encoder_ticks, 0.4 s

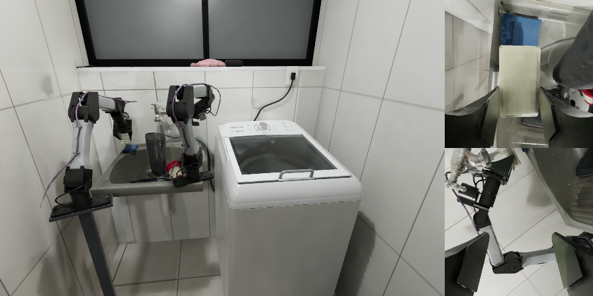R joints -42 68 65 -73 -58 36, 234 -233 258, 66 54 -52, -60 -4 -80, 86. L joints -23 122 105 -37 -3 -10, 484 27 105, 55 -18 -81, -22 -97 6, 51. Camera -873 43 535, 83 -41 -38, -45 -90 0
1570,2820,2785,1213,1392,2457,86,1786,3438,3238,1626,2013,1930,51

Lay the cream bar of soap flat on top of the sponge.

1570,2820,2785,1213,1392,2457,87,1804,3551,3345,1652,2076,1991,9
